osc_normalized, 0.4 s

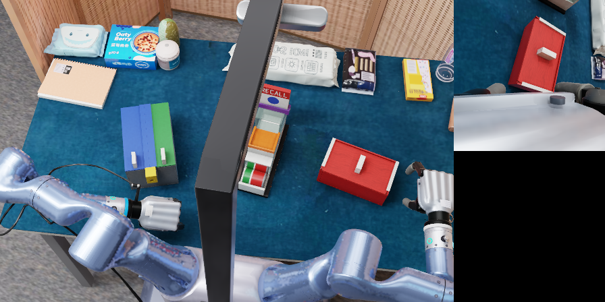R 307 -399 223, 40 48 -78, 89 1 46, 57, tips -23 68 136, -29 143 136, -29 83 76, -47 87 73, -63 88 64. L 196 193 56, 7 1 -100, -5 -100 -2, 18, tips 32 89 131, 37 127 130, 36 85 76, 53 87 71, 71 91 66. Camera -339 -48 1463, 48 7 -87, 15 -99 0

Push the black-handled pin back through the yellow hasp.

[0.000, 0.000, 0.000, 0.000, 0.000, 0.000, -0.29, 0.000, 0.000, 0.000, 0.000, 0.000, 0.000, 0.000, 0.000, 0.000, 0.000, 0.000, 0.000, 0.000, 0.000, 0.000, 0.149, 0.139, 0.154, 0.017, -0.230, 0.336, 1.00, 0.000, 0.000, 0.000, 0.000, 0.000, 0.000, 0.000, 0.000, 0.000, 0.000, 0.000, 0.000, 0.000, 0.000, 0.000]
